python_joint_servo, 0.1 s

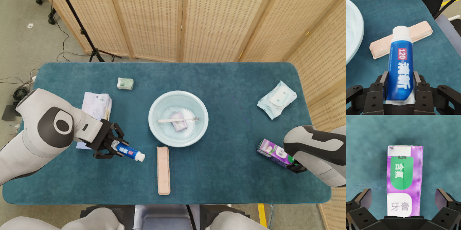R joints -35 -1 -8 -159 0 158 32, 283 -511 73, 0 0 -100, -87 50 0, 85. L joints -19 -22 24 -164 -29 125 90, 283 162 156, -21 -55 -81, -93 37 -1, 30. Camera 151 -29 839, 37 1 -93, 3 -100 0
right.servo_j([-0.605, -0.020, -0.139, -2.777, 0.006, 2.757, 0.558])
right.gripper.move(0.085)
left.servo_j([-0.336, -0.386, 0.423, -2.867, -0.508, 2.181, 1.570])
left.gripper.move(0.030)

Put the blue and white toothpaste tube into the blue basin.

left.servo_j([-0.424, -0.295, 0.380, -2.812, -0.651, 2.269, 1.519])
left.gripper.move(0.000)
